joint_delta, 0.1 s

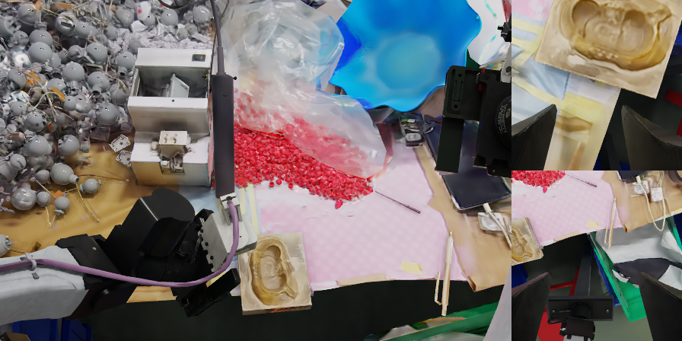R joints -11 85 110 -87 -5 -10, 275 -279 307, 47 -1 -88, 0 -100 1, 87. L joints -39 74 24 6 14 14, 208 16 29, 38 -62 -69, -86 -52 0, 63. Camera -64 -85 813, 50 8 -86, 16 -99 0

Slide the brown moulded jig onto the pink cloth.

L497516497518504504499
